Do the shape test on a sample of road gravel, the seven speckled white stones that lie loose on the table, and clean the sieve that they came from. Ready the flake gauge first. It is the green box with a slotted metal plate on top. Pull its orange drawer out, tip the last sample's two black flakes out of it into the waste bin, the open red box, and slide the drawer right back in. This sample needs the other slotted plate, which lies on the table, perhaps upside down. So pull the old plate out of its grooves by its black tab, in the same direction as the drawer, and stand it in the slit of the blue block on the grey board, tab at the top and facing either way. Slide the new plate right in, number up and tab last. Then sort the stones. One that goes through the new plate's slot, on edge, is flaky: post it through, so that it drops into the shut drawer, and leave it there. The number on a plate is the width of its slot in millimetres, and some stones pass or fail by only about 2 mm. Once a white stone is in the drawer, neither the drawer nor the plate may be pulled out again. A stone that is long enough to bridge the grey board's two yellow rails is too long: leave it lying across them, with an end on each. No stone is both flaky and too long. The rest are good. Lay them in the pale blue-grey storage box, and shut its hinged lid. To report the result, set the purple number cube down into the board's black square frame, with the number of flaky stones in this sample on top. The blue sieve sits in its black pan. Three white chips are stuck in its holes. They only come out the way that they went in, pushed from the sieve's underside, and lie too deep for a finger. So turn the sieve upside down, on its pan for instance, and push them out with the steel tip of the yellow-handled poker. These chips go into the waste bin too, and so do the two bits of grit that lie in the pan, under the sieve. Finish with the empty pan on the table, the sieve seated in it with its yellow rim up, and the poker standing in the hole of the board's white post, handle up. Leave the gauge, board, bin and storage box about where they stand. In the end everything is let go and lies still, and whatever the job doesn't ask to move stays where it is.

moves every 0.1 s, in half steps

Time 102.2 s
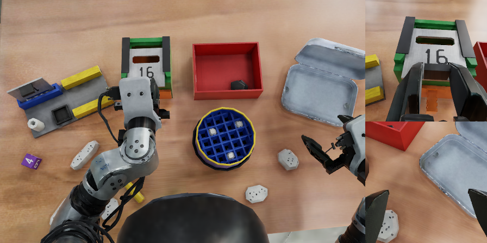C575 R570649288462560570589502546081e566637220 L482643310496541591600495506026e453639239

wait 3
L500500496
L501500494
L501500494
L501500494
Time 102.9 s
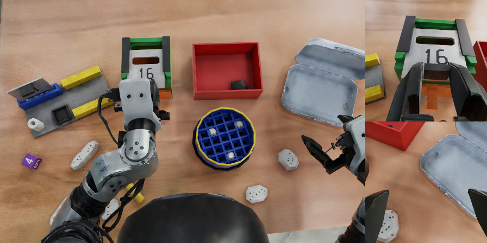C575 R570649288462560570589502546081e566637220 L482643309496541591600495506026e453640239

L501500492
L501498490
L501498492
L500498496
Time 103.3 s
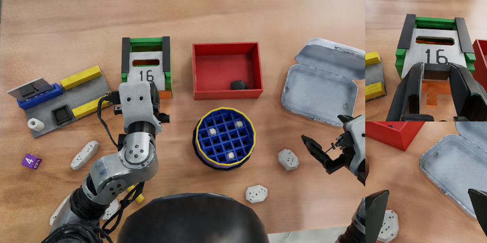C575 R570649288462560570589502546081e566637220 L482643308496541591600495506026e453640238

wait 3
L500498502
L499498506
L499500508
L499500510
L499500510
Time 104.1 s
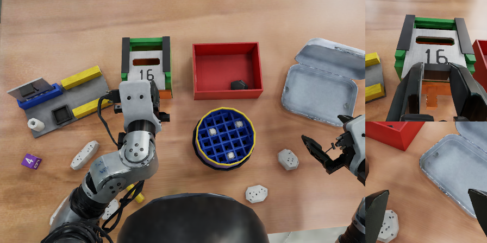C575 R570649288462560570589502546081e566637220 L482643309497541591600495505026e453640239

L499500510
L499500510
L499500510502502500490
L499500510
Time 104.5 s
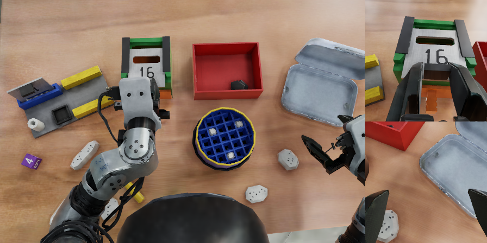C575 R570649288462560570589502546081e566637220 L482643310497541591600495505026e453639239

L497500510
L499500512
L499500512
L499500510
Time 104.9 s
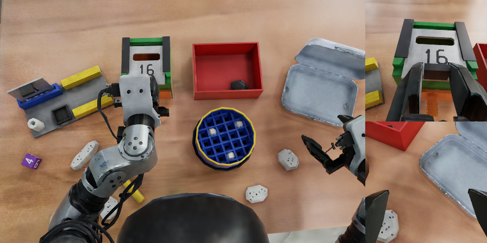C575 R570649288462560570589502546081e566637220 L482643311498540591600496504026e453639240

L499500510
L499500510
L497500512
L499500512
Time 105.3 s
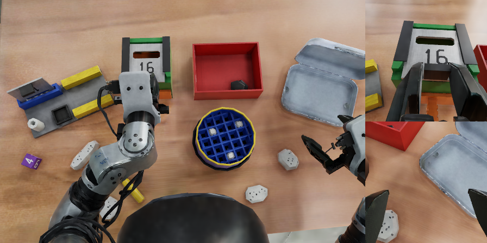C575 R570649288462560570589502546081e566637220 L482643313498540591600496504026e453638241

L499500510500500498490
L497500506
L498500504
L500500500
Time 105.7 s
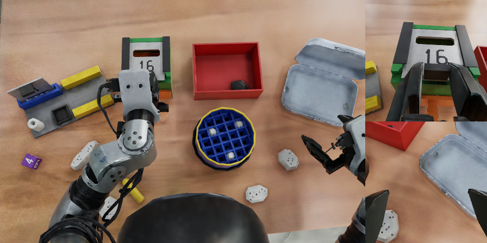C575 R570649288462560570589502546081e566637220 L482643313498540591600495504026e453638241

hold
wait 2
L500500500500500500514
L500500500500500500510
L501490488500500500508
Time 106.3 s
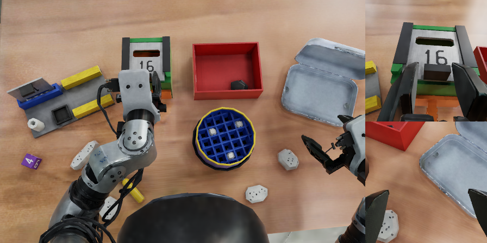C575 R570649288462560570589502546081e566637220 L482642313498540592600495504035e453638241

L500482474
L505478468498506502500
L511482469497510506500
L513484471497512508500
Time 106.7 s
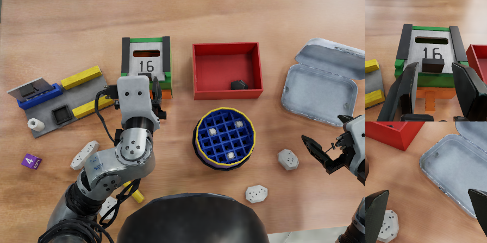C575 R570649288462560570589502546081e566637220 L483639308501540592600496501035e452638240

L513484471497514506500
L508490481498510504500
L516494483495518506500
L524500484491528509500
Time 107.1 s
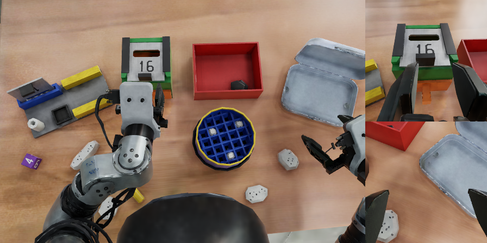C575 R570649288462560570589502546081e566637220 L485637305507541591600498493035e451637241

L524500484491528509500
L526506484489532509500
L530510485487536507500
L529512487485542509489
